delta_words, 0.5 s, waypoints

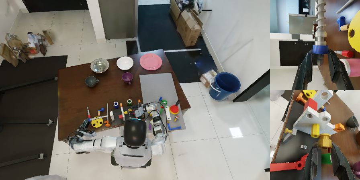R -24 1127 491, -91 41 8, -21 -61 77, 23. L -343 1130 410, 35 12 93, 3 99 -14, 26. Camera 1235, 0 86 51, 100 0 0

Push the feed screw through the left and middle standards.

R right 0 tipaway 0 close 12 L right 78 up 3 away 21 tipaway 1 ccw 1 tipleft 1 close 12
